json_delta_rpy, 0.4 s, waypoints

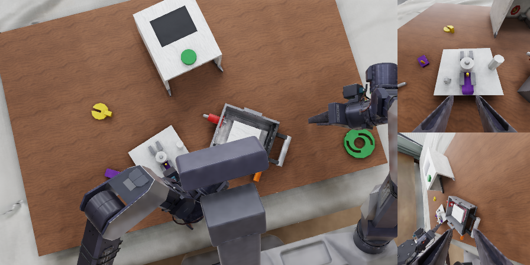R 253 -288 190, 18 66 -73, -21 -70 -68, 33. L 222 79 80, 46 15 -88, 29 -96 -1, 35. Camera 136 39 1342, 15 -4 -99, -28 -96 0

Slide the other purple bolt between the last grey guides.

{"right": {"rotation": {"roll": 0.0, "pitch": 0.1, "yaw": 0.0}}, "left": {"position": {"x": 13.1, "y": 27.3, "z": 23.9}, "rotation": {"roll": -4.9, "pitch": 6.2, "yaw": 10.1}}}
